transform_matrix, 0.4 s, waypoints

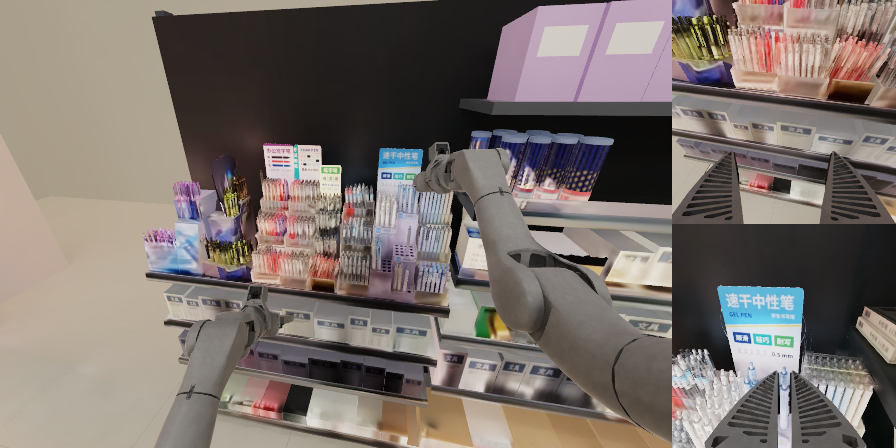R 783 -268 393, 92 0 -39, 0 -100 0, 14. L 533 221 44, 77 -1 -64, -1 -100 0, 119. Base. Camera -108 23 678, 90 -1 -44, -1 -100 -1
right matrix: 0.390 -0.004 0.921 0.783 -0.001 -1.000 -0.004 -0.268 0.921 0.001 -0.390 0.393; gripper: 0.014
left matrix: 0.638 -0.011 0.770 0.533 -0.006 -1.000 -0.010 0.221 0.770 0.002 -0.638 0.044; gripper: 0.119
base: 0.000 0.000 0.000

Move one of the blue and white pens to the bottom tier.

right matrix: 0.397 0.002 0.918 0.783 0.001 -1.000 0.002 -0.268 0.918 0.000 -0.397 0.393; gripper: 0.000
base: 0.000 0.000 -0.001
